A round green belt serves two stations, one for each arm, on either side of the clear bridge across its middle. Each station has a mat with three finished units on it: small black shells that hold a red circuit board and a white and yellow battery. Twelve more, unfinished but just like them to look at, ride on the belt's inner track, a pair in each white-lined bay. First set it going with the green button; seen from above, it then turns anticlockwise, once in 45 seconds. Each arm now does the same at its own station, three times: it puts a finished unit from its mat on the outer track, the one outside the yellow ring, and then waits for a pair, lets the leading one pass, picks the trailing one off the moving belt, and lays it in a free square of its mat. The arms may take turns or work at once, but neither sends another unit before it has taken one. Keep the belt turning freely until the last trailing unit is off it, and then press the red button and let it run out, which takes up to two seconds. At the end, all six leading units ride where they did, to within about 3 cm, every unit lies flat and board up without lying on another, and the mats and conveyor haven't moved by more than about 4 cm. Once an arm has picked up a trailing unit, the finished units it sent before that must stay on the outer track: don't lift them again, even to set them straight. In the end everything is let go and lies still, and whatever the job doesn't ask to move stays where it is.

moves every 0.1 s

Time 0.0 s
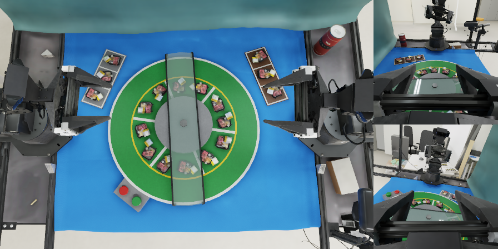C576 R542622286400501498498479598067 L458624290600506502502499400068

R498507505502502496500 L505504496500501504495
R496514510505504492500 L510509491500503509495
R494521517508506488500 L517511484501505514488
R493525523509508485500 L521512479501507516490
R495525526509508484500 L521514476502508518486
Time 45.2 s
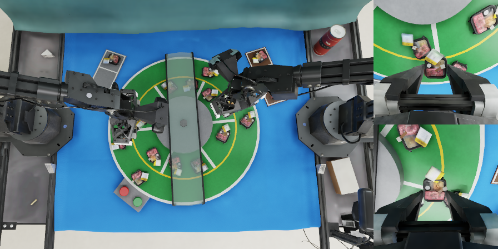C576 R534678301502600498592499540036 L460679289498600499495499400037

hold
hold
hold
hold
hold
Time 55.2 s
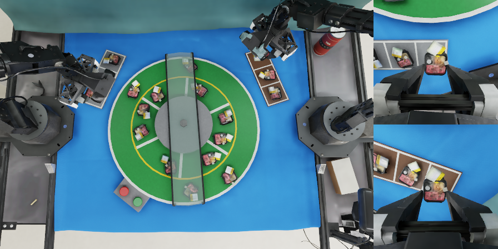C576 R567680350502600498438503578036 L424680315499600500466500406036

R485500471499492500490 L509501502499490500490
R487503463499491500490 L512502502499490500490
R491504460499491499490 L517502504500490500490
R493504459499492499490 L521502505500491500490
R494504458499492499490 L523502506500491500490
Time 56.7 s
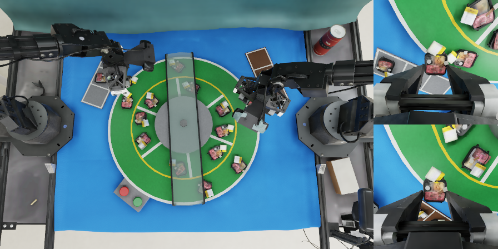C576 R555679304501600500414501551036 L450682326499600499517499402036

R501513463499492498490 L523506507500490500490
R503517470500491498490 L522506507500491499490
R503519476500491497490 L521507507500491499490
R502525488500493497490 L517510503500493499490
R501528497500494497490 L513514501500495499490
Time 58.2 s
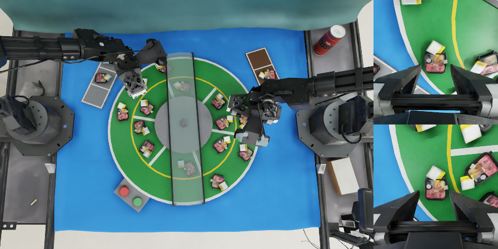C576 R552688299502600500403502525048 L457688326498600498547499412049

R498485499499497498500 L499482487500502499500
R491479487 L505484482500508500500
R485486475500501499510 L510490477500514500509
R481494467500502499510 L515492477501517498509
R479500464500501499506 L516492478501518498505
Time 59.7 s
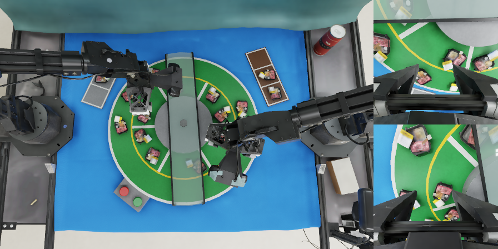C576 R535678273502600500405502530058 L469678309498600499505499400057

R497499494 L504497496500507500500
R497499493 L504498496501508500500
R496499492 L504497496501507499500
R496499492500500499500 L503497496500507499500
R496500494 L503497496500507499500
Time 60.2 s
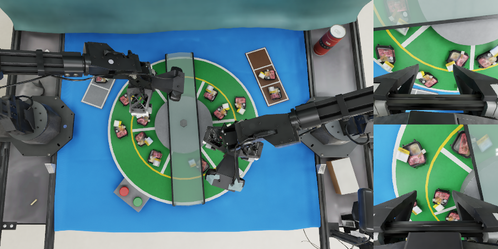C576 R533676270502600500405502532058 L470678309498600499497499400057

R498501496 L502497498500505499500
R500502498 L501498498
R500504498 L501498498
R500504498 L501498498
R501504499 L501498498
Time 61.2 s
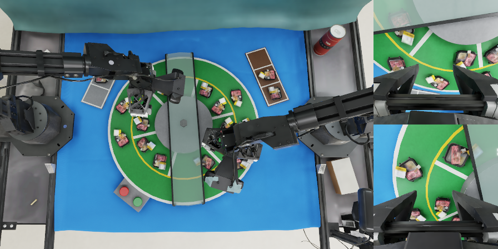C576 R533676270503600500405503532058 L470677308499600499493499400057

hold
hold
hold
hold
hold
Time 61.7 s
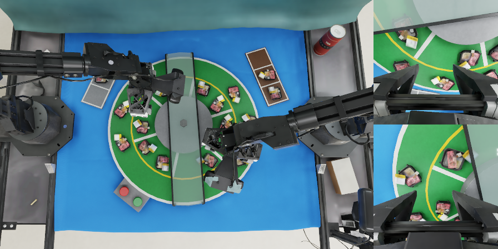C576 R533676270503600500405503532058 L470677308499600499493499400057

hold
hold
hold
hold
hold
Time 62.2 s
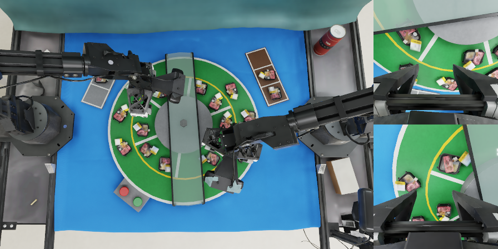C576 R533676270503600500405503532058 L470677308499600499493499400057

hold
hold
hold
hold
hold
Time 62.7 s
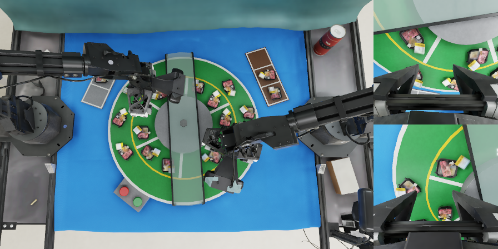C576 R533676270503600500405503532058 L470677308499600499493499400057

hold
hold
hold
hold
hold
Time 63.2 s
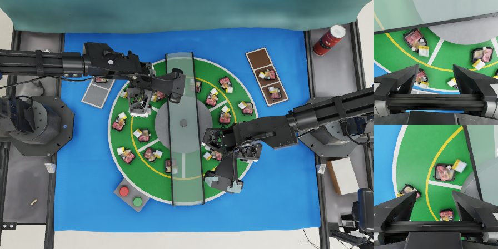C576 R533676270503600500405503532058 L470677308499600499493499400057

hold
hold
hold
hold
hold
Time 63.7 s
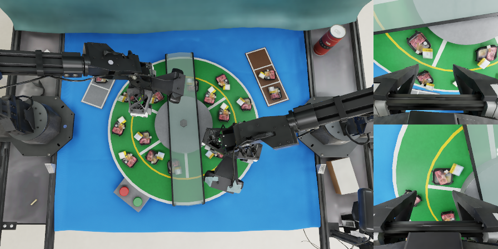C576 R533676270503600500405503532058 L470677308499600499493499400057

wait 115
R501500500
R501500502 L499501500500499501500
R501501502
R502501502 L499501499500498500500
R502502502
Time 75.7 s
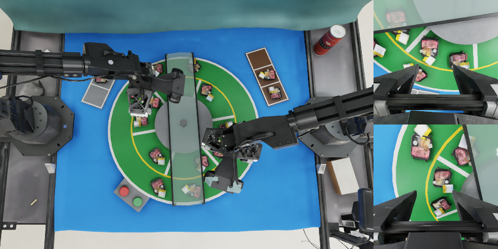C576 R533676270503600500405503532058 L470677308499600499494499400057

R502502503
R503502504501499499500 L499501499500498500500
R503502504 L498501498
R502511505500498499500 L500510497500496501500
R500520507500496500500 L502519496500495501500
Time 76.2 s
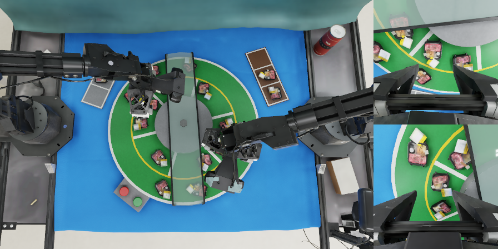C576 R533677270503600500404503529058 L471678307500600499498499400057

R498530508500496499500 L503530496500495501500
R498535507500496499500 L503536496500495501500
R501530507500496499500 L501531495500495501500
R504522507500496499500 L499524493500495501500
R506514508500496499500 L497516493499495502500
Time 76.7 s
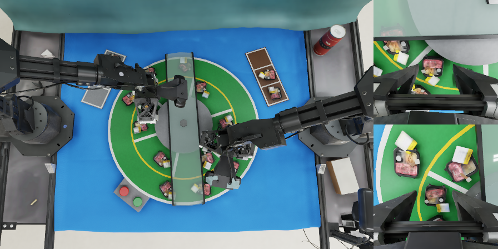C576 R532688272503600500402502521058 L473688306500600500506500400057

R507511508500497499500 L496511494499496502500
R507507508500497499500 L494508495500495502500
R507504509500496499500 L494507496500495501500
R506501509500496499494 L495505495500496501494
R506499509500497499494 L495503495500496501494
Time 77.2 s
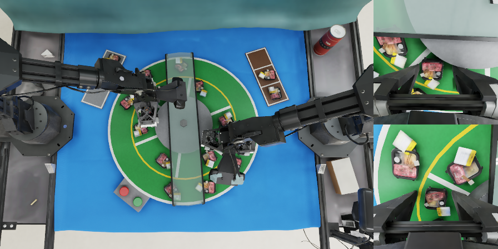C576 R533690275503600501401503515055 L471691304499600499513499401054

R505498508500497500460 L496501495500495501460
R505496508500497500460 L497499495500495501460
R505497508500496500461 L496497495500496500461
R505498509500496500465 L496497495500496500464
R503493509500496500465 L498491496500496500464
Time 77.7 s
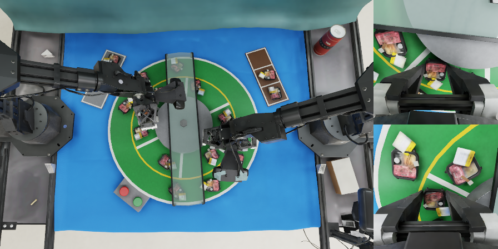C576 R534690277504600501400503508036 L471690302499600499520499402036

R502487509500496500465 L500487496500495500464
R502479510 L499479496500496500490
R501473511500498501490 L499474498500497499490
R503471519 L489471501
R507473525 L481473504
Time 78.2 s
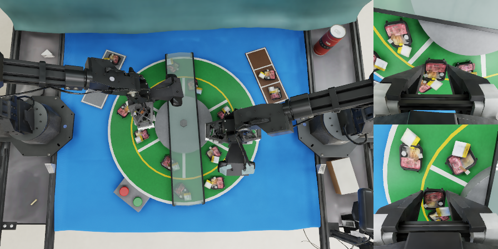C576 R536683280505600501400505503036 L469683300498600499524499403036

R506482520 L484483504
R504491511 L490493504
R504497504 L494499504
R503499502 L496500503
R503499502 L497500503
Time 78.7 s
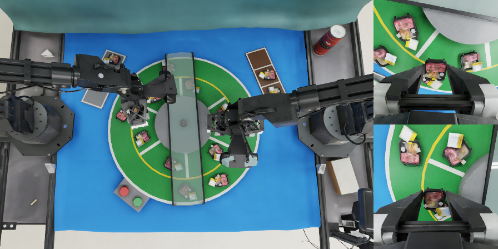C576 R536678285503600500400503504036 L465679301499600499524499403036

R503499502 L497500503
R502499502 L498499503
R502500501 L498500502
hold
hold
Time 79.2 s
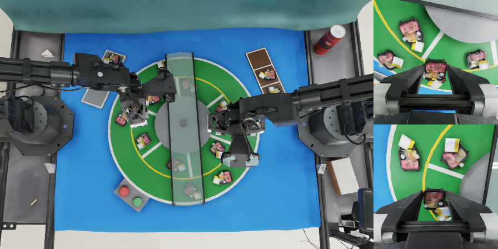C576 R537678285503600500400503504036 L464679301499600499524499403036

hold
hold
hold
hold
hold
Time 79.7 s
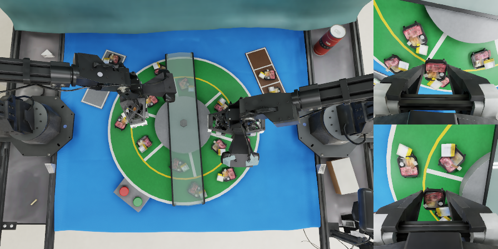C576 R537678285503600500400503504036 L464679301499600499524499403036

hold
hold
R502501512500506500490 L498501503
R504501524500514500490 L495501506
R510502536500518500490 L492501509500501500490
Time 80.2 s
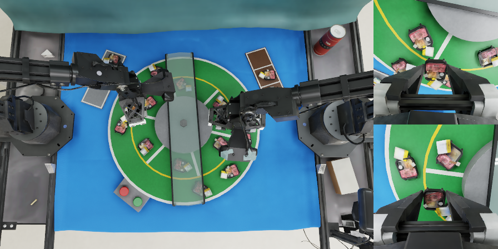C576 R538678288504600500401504510036 L463679302498600499524499403036

R513502539500518500490 L489502510
R511502529500513500490 L491501507
R513502528500513500490 L490502508
R516503529500513500490 L486503509
R518504533500513500490 L485503510500501499490
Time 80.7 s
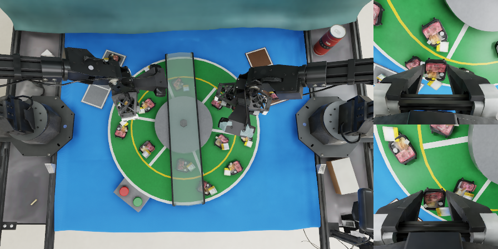C576 R543679304504600500406504533036 L457680306498600499522499403036

R520504534500514500490 L482503511
R521505534500514500490 L480504511
R520505532500513500490 L479505511
R520505533500513500490 L477505511
R521505534499513500490 L475506511500500500490
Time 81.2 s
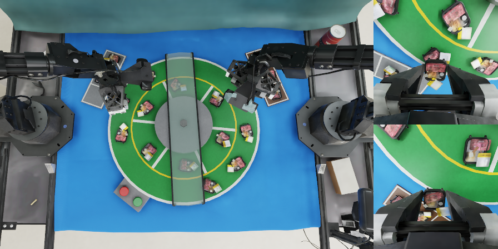C576 R551680318503600499415503552036 L448681312499600499521499402036

R520504532499512500490 L476505510
R520505532500513500490 L476506509
R520505532500514500490 L475507509500500500490
R519505530500513500490 L477507508
R520507532499514499490 L477509507499501500490
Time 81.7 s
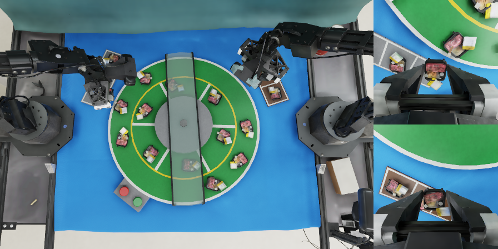C576 R559681332502600499428502569036 L437683316499600500520500402036

R520509533499514499490 L475512506
R515507528499512499490 L480511505
R511511528500513500490 L480514504
R511517529500516500490 L478517502
R509522528500519500490 L479518501500500501490
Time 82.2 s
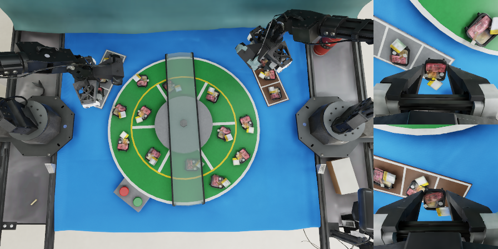C576 R566686344503600497444504583036 L427688318500600500519500402036

R506523525500520500490 L480519501
R500523519500513500490 L487521501499501501490
R496523515500506500490 L491524501
R494518511 L495523500
R495514508 L496520498
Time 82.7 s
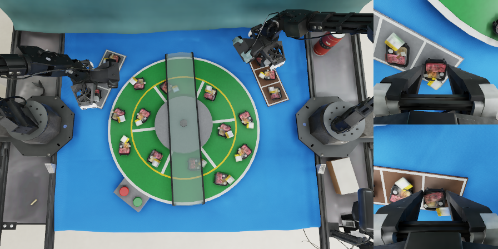C576 R567695350503600497456504590036 L423695319500600500518500402036

R496508506 L497513498
R497504504 L497508497
R497502503 L497506497
R497502503 L497506497
R498502503500501501514 L497506497499499501514
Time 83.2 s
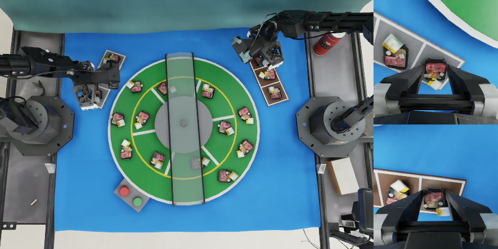C576 R566696350503600497456504590036 L423697320500600500518500402036

R498501502500501501514 L498505497499499501514
R499495501500501500512 L499497498499500501512
R500489501 L500489499
R500476500 L504477495
R500464501 L509468491
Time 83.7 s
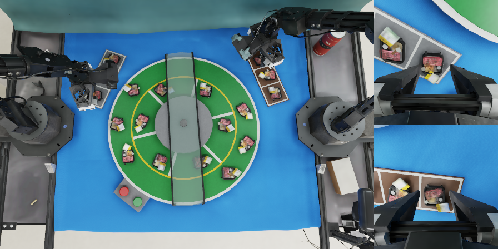C576 R566693351503600496458505590048 L422694317498600498519498402048

R499456502501500501519 L512464484501502499460
R499454502501500501519 L512464480501504499460
R500458501501500501511 L514473474501504499465
R500463501 L516481469501503499484
R500476501 L517489465501504499500
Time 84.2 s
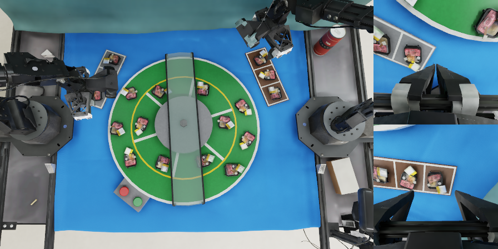C576 R565677351503600496457505590067 L425683306497600498516498401000

R500487501 L518493464501504498500
R500494501 L519495463501504498500
R500495501 L520495463501504498500
R499495501 L520496462501504498500
R499497501 L519497462501504498500
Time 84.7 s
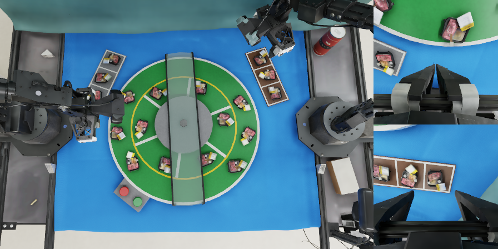C576 R565675351502600496457504590067 L431683291497600499513499401000

R500498501 L519497461500504498500
L520497461500503498500
L520497461500503499500
L520497461500504499500
L519497460500504498500
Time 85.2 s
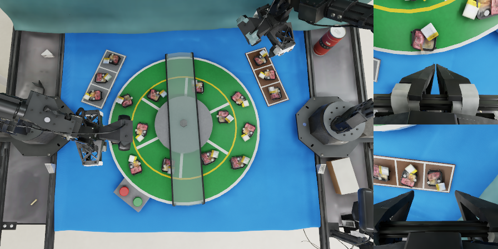C576 R565674351502600497458504590067 L437683273497600499509500400000

L519497459500503498500
L519497459500503498500
L519497459500503498500
L519496459500503498500
L517496461500504498500
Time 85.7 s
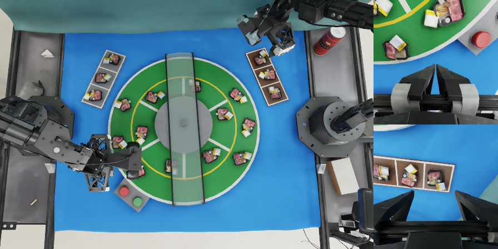C576 R565674351502600497458504590067 L444683257497600500505500400000

L513496472500503498500
L511492476
L511489479
L510487479499502498500
L509489481
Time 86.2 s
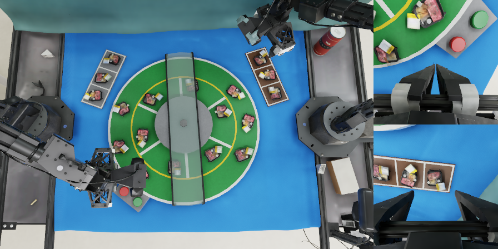C576 R565674351502600497458504590067 L447681249497600500503500400000

L508490485
L506491487
L506490488500501499500
L506490488
L506490488
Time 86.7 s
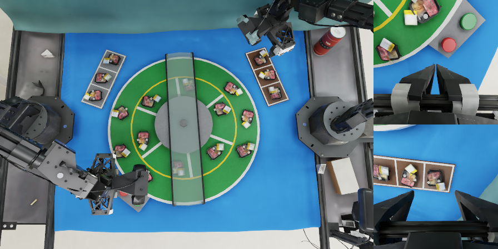C576 R565674351502600497458504590067 L448679245496600500502500400000

L506490488499502498500
L506491490499502498500
L505493492
L504494494
L504494494
